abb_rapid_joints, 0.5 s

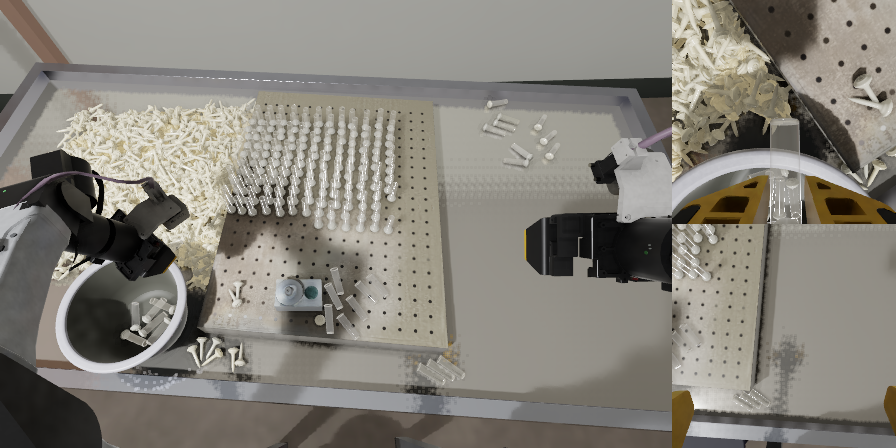R joints -14 76 98 -83 -6 -11, 273 -278 319, 49 0 -87, -1 -100 -1, 94. L joints 19 104 86 -65 17 60, 361 307 135, 21 -23 -95, -67 -74 3, 16. Camera 103 18 701, 47 -2 -88, -4 -100 0
T_ROB_R: MoveAbsJ [-13.7,76.2,97.6,-83.2,-6.5,-11.1], vmax, fine, tool0;
T_ROB_R: g_MoveTo 93.9;
T_ROB_L: MoveAbsJ [19.4,103.7,86.1,-64.9,17.1,60.3], vmax, fine, tool0;
T_ROB_L: g_MoveTo 16.2;

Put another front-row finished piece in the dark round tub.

T_ROB_R: g_MoveTo 94.0;
T_ROB_L: MoveAbsJ [32.1,101.6,77.6,-61.6,18.9,71.9], vmax, fine, tool0;
T_ROB_L: g_MoveTo 0.6;
